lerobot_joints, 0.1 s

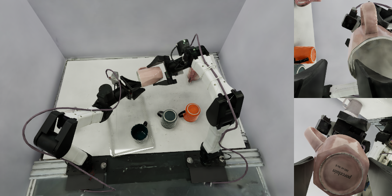R joints 15 107 107 -66 -46 86, 356 -56 290, 9 77 -63, -84 -27 -46, 82. L joints -29 91 39 50 24 -89, 333 3 235, 60 -80 -2, 1 -2 100, 46. Camera -139 -7 919, 51 -2 -86, -5 -100 -1
{"right_j1.pos": 14.9, "right_j2.pos": 107.0, "right_j3.pos": 107.2, "right_j4.pos": -66.1, "right_j5.pos": -46.2, "right_j6.pos": 86.3, "right_grip.pos": 97, "left_j1.pos": -29.3, "left_j2.pos": 90.8, "left_j3.pos": 39.3, "left_j4.pos": 50.1, "left_j5.pos": 24.2, "left_j6.pos": -89.3, "left_grip.pos": 54}

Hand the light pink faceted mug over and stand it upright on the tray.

{"right_j1.pos": 15.5, "right_j2.pos": 106.0, "right_j3.pos": 107.6, "right_j4.pos": -65.7, "right_j5.pos": -49.7, "right_j6.pos": 86.7, "right_grip.pos": 48, "left_j1.pos": -29.5, "left_j2.pos": 91.0, "left_j3.pos": 41.3, "left_j4.pos": 49.4, "left_j5.pos": 22.0, "left_j6.pos": -88.5, "left_grip.pos": 1}
